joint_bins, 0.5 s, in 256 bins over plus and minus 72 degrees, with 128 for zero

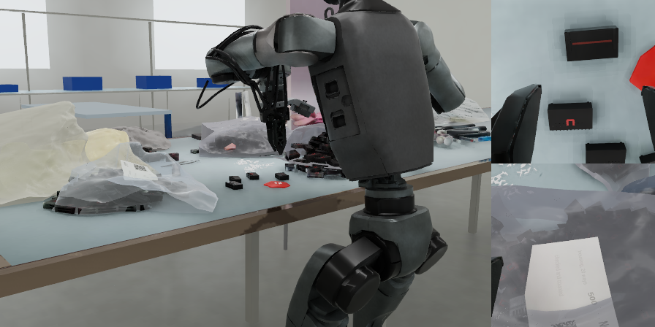R joints -9 -47 -48 -39 7 81 76, 243 -272 184, 73 33 -60, 40 -92 -2, 82. L joints -92 28 -80 -12 -6 63 -74, 233 -6 71, -7 -7 -100, -88 48 3, 52. Camera -640 752 242, 78 -60 -18, -61 -79 0

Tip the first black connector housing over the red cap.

128 128 128 128 128 128 128 255 116 137 129 127 115 115 125 164
